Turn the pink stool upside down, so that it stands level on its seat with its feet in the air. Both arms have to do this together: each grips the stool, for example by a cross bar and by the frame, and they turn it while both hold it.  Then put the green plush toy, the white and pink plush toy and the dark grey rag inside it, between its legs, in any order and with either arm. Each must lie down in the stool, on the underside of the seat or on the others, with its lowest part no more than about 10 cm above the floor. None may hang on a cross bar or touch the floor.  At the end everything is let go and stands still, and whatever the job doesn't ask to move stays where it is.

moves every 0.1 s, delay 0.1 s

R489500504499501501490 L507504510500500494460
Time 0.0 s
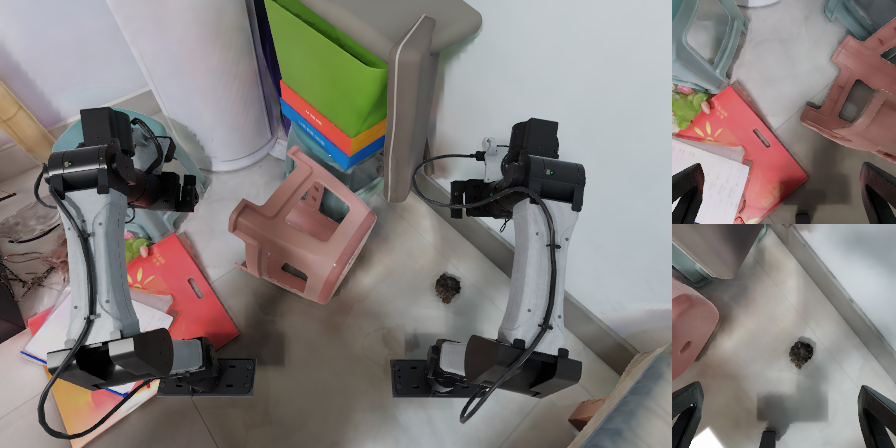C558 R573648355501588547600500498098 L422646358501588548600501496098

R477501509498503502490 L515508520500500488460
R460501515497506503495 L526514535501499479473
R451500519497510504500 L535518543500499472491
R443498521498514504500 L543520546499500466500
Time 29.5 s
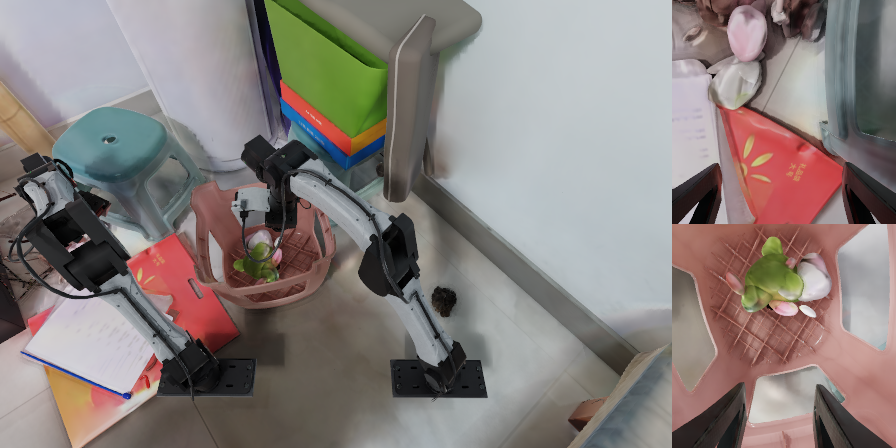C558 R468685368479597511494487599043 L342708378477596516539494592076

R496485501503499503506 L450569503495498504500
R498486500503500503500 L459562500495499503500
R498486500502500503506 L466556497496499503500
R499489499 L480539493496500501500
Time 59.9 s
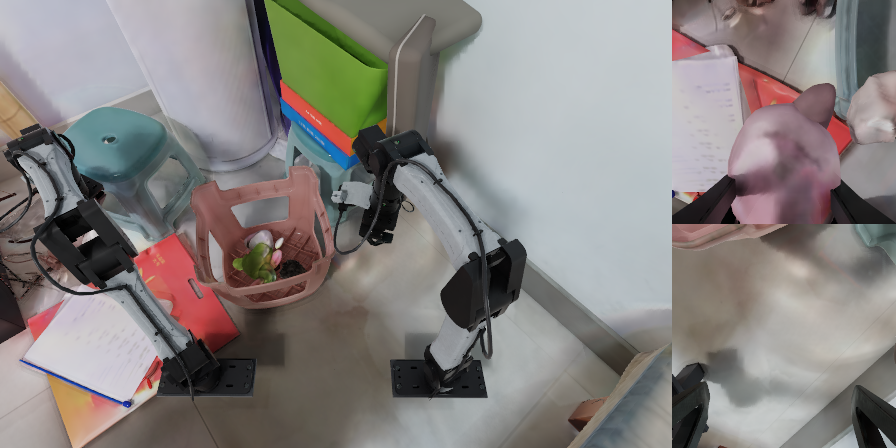C558 R526673358498600507527494596090 L356686373478598501541509591045

L580457495502509502490
L582463494503509502490
L582467494504508502490
L582474492504508501490
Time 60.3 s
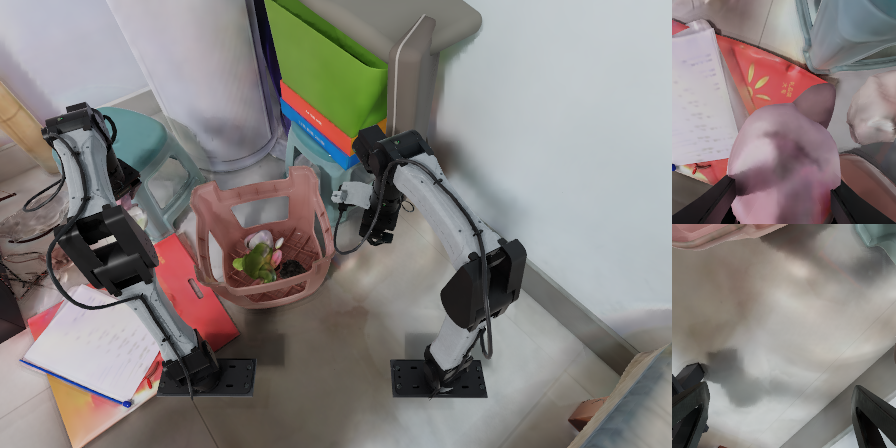C558 R526673358498600507527494596090 L382675375478597505552508585045

L582479491503507500490
L582486490503507499490
L582491491503506498490
L581497490502506497490
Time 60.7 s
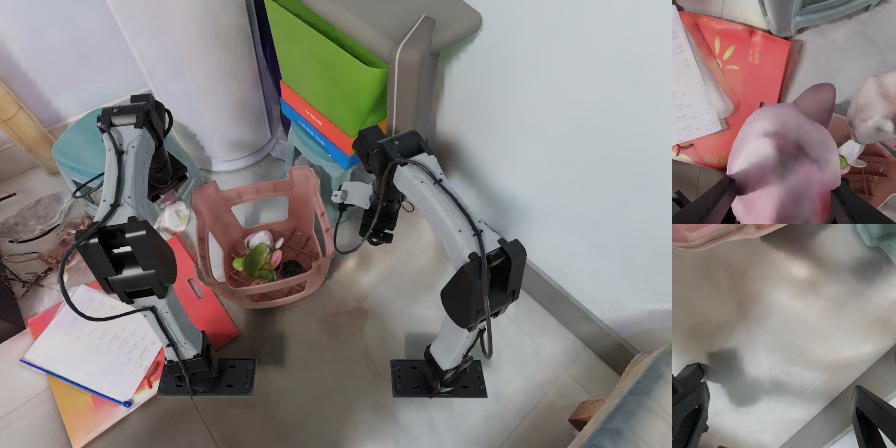C558 R526673358498600507527494596090 L406671376479597509561506579045

L579502489501505497490
L577510488499504496490
L577515489498504496490
L574522490497503496490
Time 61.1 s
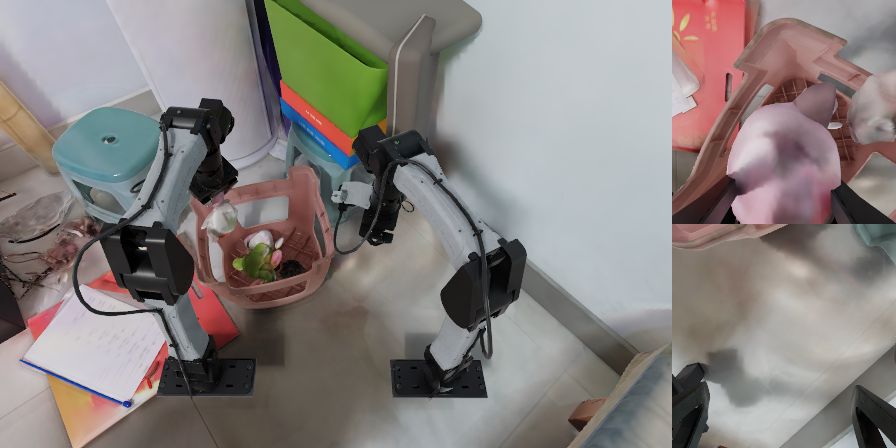C558 R526673358498600507527494596090 L436673376483598512569504572045

L573530492496503495490
L561530491495502496490
L550525490495501496490
L530515490497500497490
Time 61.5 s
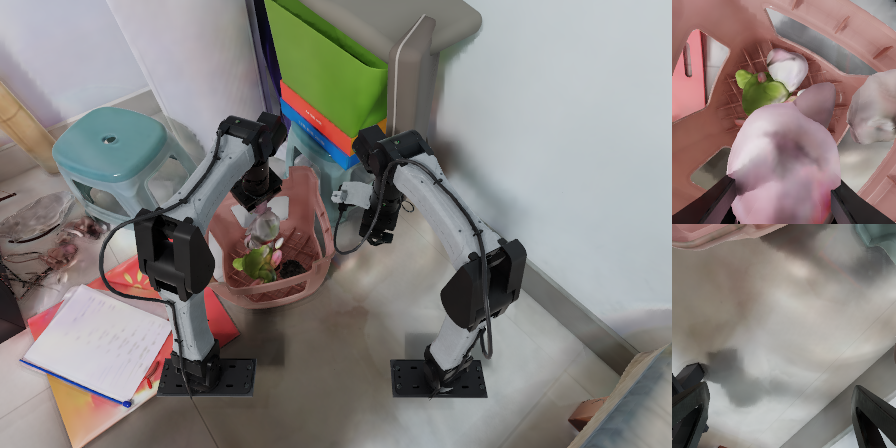C558 R526673358498600507527494596090 L458681376486599510573503568045

L516506491
L507501491
L505501491
L505501491
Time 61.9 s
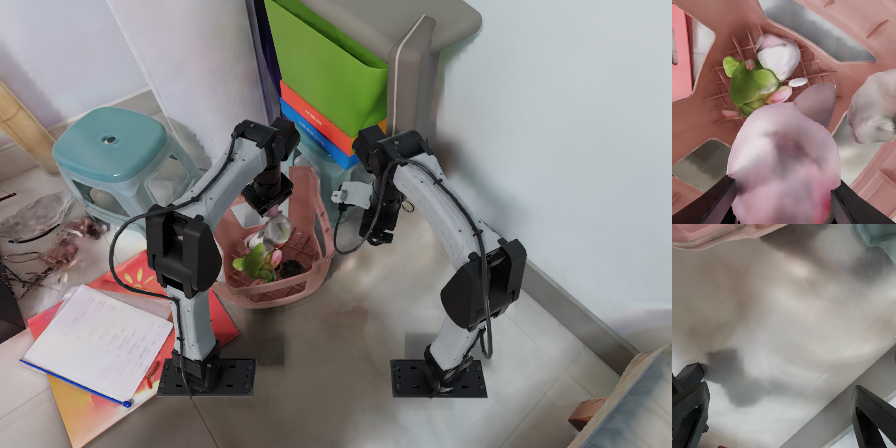C558 R526673358498600507527494596090 L463684376488599509572503569045

L505501491
L505499493
L503497496
L501495498
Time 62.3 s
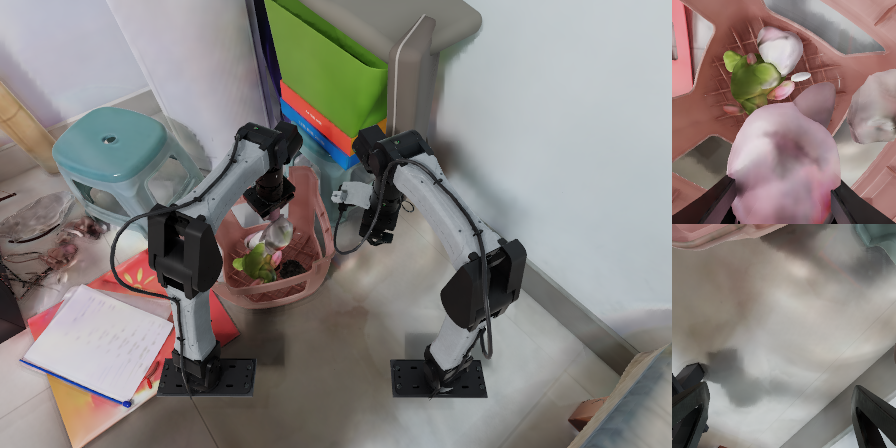C558 R526673358498600507527494596090 L464685375488599507573504569045

L500495499
L500495499
L500495499
L500497500
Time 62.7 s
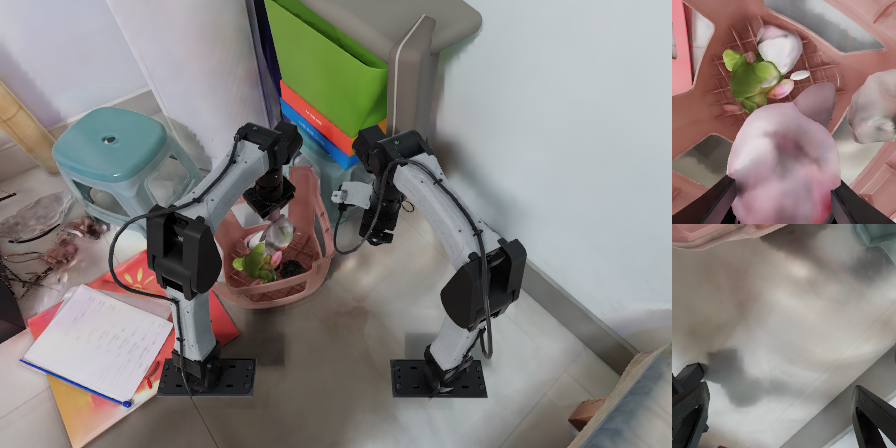C558 R526673358498600507527494596090 L464684374489599508573503569045

hold
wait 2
L502515502
L505529504499499501490
L506550503497499502490
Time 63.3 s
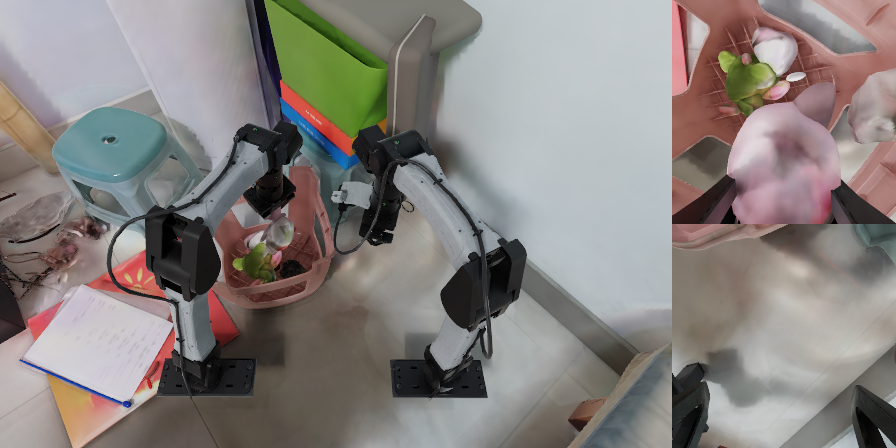C558 R526673358498600507527494596090 L465686375490599510573501569045

L507564504496499502490
L506578502495499503490
L505585499494499503490
L504583496494499503490
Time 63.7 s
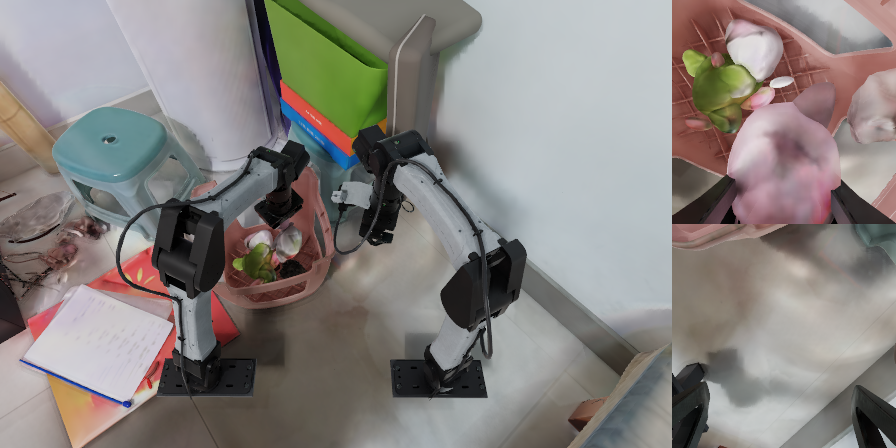C558 R526673358498600507527494596090 L468704379491599513573498569045

L502579495495500503490
L500567494495500503490
L497558492494500504490
L496548492495499503490
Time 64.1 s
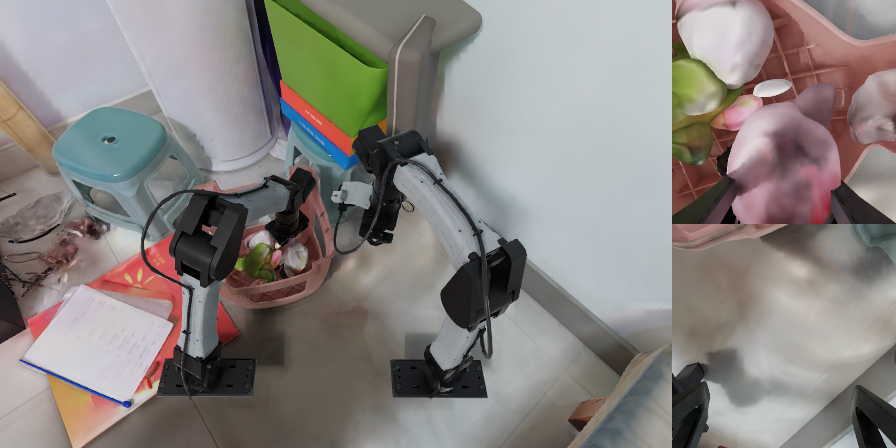C558 R526673358498600507527494596090 L470726379491599512573498569045

L495544493495499503490
L495535492495500503490
L495527492495500503490
L495520493496500503522
